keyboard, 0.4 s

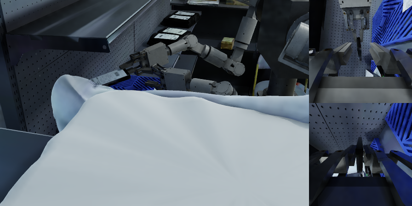R -128 532 1283, -86 21 -47, 19 98 9, 16. L -30 525 1194, -75 15 65, 20 98 0, 43. Base. Camera 712, 0 47 88, 100 0 0

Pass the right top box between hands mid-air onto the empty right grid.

R> d25 w55 k1 e14 x16 L> a29 r2 w51 i1 z3 B 0 0 -0.2
